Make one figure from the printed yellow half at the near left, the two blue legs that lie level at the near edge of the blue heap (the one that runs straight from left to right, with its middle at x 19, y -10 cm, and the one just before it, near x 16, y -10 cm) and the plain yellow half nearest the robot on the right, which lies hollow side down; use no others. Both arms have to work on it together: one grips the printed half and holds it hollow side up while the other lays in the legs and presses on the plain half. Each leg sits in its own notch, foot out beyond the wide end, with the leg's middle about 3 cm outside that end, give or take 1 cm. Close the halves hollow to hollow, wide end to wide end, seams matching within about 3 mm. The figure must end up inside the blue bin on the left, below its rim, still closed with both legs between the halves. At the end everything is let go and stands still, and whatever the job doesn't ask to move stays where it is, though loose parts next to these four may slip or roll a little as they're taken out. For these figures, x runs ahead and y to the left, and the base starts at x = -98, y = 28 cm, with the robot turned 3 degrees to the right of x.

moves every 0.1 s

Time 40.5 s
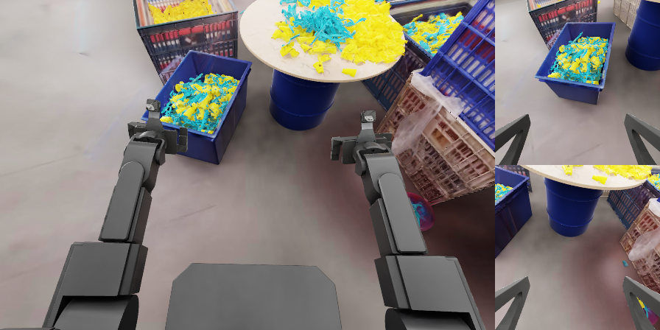C561 R578631348511554583598482498099e582605232 L441627354494553585599515498099e434606235

R484492503493491494500 L523498488501501499500
R469486505486482487500 L546496476501501497500
R462470514487477484500 L567497466501503495500
R465462519489477484500 L572498465501504495500
R464465517489477484500 L564494468502502496500
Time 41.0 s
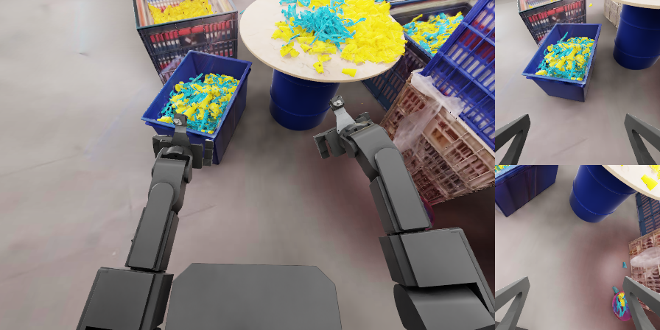C561 R562627350500574567588468536099e587601245 L462627342497551586599512496100e444609226

R462472513487478485500 L562492469502502495500
R463474512486478485500 L565494467501502494500e529501476
R464475513486478485500 L564494466501502495500e524499478
R465479513485479485500 L564493467502504497500
R464483512484479485500 L564494467501503495500
